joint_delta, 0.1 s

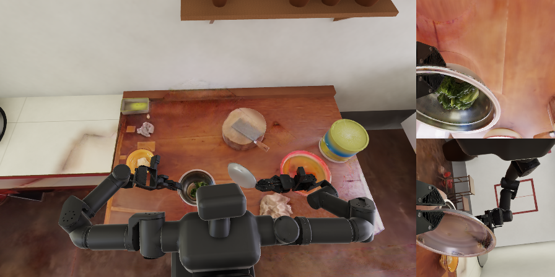R joints 84 -86 -34 -107 -72 -44 71, 242 -218 342, -4 100 -1, 99 4 -14, 7. L joints -25 79 -41 -117 144 55 29, 276 168 228, -1 -65 -76, -1 -76 65, 11. Camera -106 47 1472, 47 -3 -88, -4 -100 1

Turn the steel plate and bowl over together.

R493477492481413565557493 L474474497502541503557489
